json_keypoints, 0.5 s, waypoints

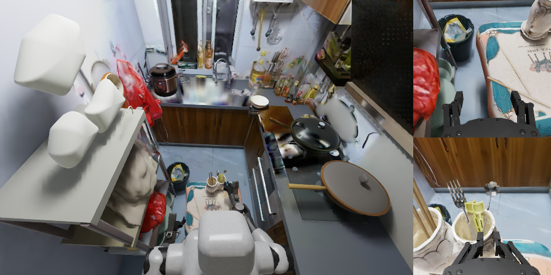R 525 -149 148, 92 18 -34, 14 -98 -13, 15. L 256 218 185, 80 -12 -58, -13 -99 2, 72. Camera -45 64 1351, 66 -4 -75, -2 -100 3
{"right": {"points": [413.9, -170.1, 189.0, 522.2, -131.7, 150.2, 527.1, -166.3, 145.8]}, "left": {"points": [159.6, 231.9, 255.3, 250.3, 172.3, 186.3, 261.9, 263.9, 184.3]}}

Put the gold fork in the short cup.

{"right": {"points": [428.9, -190.7, 194.8, 506.3, -153.1, 105.9, 507.8, -213.2, 102.2]}}
